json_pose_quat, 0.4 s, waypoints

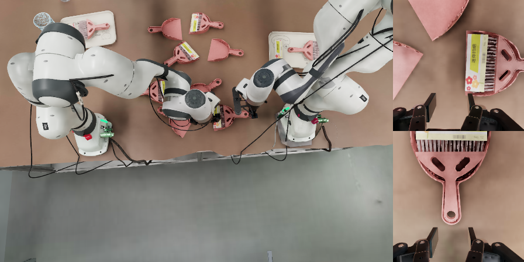R 15 -272 77, -1 -8 -100, 100 3 -1, 48. L -38 -55 79, 0 -16 -99, 2 -99 16, 51. Camera -315 8 1161, 22 -1 -98, -7 -100 -1
{"right": {"position": [0.015, -0.272, 0.077], "rotation": [0.025, 0.696, 0.717, -0.033], "gripper": 0.048}, "left": {"position": [-0.038, -0.055, 0.079], "rotation": [0.079, 0.997, 0.012, 0.000], "gripper": 0.051}}

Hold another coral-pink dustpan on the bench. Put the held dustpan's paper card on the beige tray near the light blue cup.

{"right": {"position": [0.014, -0.268, 0.075], "rotation": [0.026, 0.698, 0.715, -0.025]}, "left": {"position": [-0.038, -0.056, 0.079]}}
